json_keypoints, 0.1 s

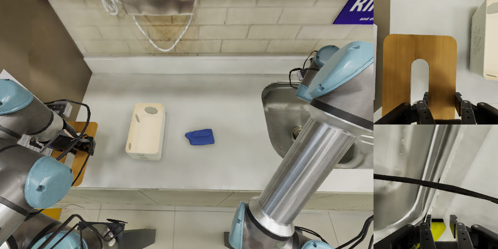R 743 -603 40, 45 -44 -78, 89 31 34, 36. L 284 348 164, 0 -1 -100, 3 -100 1, 47. Camera 80 -9 755, 47 3 -88, 3 -100 -2
{"right": {"points": [688.7, -549.6, 132.8, 717.8, -611.4, 30.2, 767.8, -593.9, 49.3]}, "left": {"points": [283.8, 349.2, 284.2, 285.0, 314.8, 164.5, 283.3, 381.8, 163.9]}}

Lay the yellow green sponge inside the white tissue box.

{"right": {"points": [697.4, -551.2, 109.3, 750.0, -615.6, 22.2, 767.2, -609.4, 30.3]}, "left": {"points": [284.0, 349.2, 284.2, 284.5, 334.5, 164.3, 283.8, 361.6, 164.0]}}
